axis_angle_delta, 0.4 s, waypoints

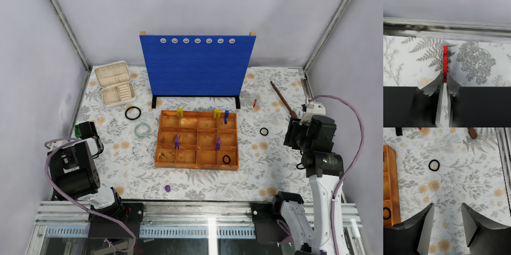R 228 -336 222, 80 -11 -60, -14 -99 -1, 41. L 193 504 27, -6 80 -59, 100 6 -2, 6. Camera -176 25 981, 50 0 -87, 0 -100 0

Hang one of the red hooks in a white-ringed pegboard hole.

right rotation: 0.03 -0.87 -0.50 0.1; gripper: 4.1
left position: 12.5 -5.7 11.2; rotation: 0.07 -0.13 -0.99 24.6; gripper: 0.0
